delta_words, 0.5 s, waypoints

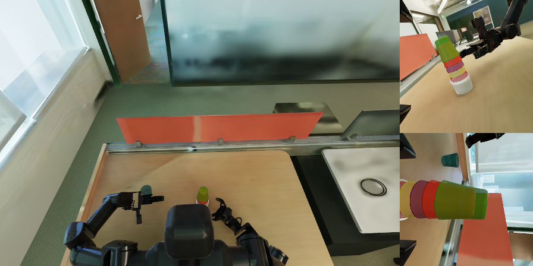R 64 1293 483, -74 7 67, 67 -1 74, 107. L -217 1208 481, 91 35 21, -40 87 29, 107. Camera 1415, 0 77 64, 100 -1 0

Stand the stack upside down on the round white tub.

done
